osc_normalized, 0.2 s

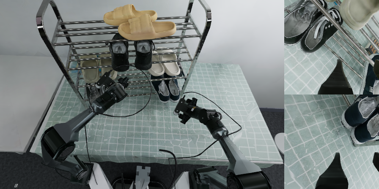R 315 -207 182, 60 24 -77, 78 -42 47, 60. L 368 143 268, 66 14 -74, 64 -62 45, 58. Camera -113 10 907, 57 1 -82, 5 -100 3

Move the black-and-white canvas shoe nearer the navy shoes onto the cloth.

[0.132, 0.076, 0.009, -0.129, 0.046, 0.171, -0.03, -0.020, 0.092, -0.105, -0.131, 0.113, 0.158, -0.02]
